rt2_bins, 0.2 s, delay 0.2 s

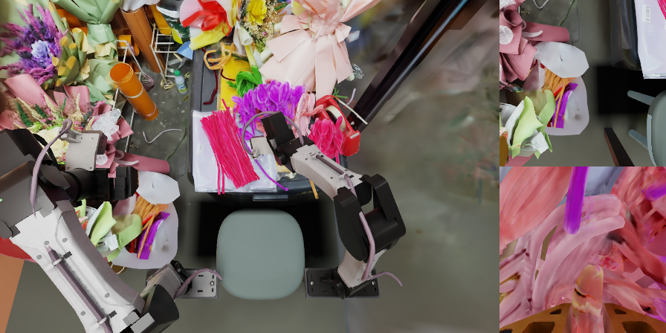R 438 -70 76, 60 -9 -79, 79 22 57, 16. L 225 345 311, 43 -1 -90, -1 -100 0, 94. Camera 43 42 869, 35 -1 -94, 0 -100 1

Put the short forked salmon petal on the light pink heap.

0 128 128 128 128 128 128 255 128 128 128 128 128 128 0
